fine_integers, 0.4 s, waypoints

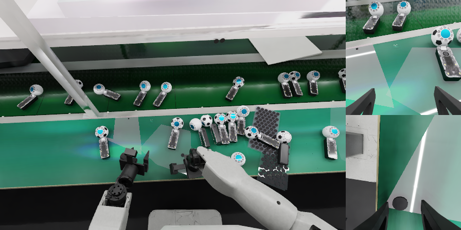R 340 -12 13, -4 10 -99, 99 16 -3, 38. L 401 215 121, 89 -22 -41, -24 -97 0, 71. Base. Head 0 60. Camera 162 59 855, 50 1 -87, -1 -100 -2
33971,-1207,1264,-19699,-23230,-676,3845,40128,21455,12107,25137,-3065,16273,7076,0,0,0,0,10536

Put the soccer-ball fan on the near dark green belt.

33143,-890,1063,-19618,-23220,-558,2912,40128,21455,12103,25147,-3064,16266,6989,0,0,-18,0,10537
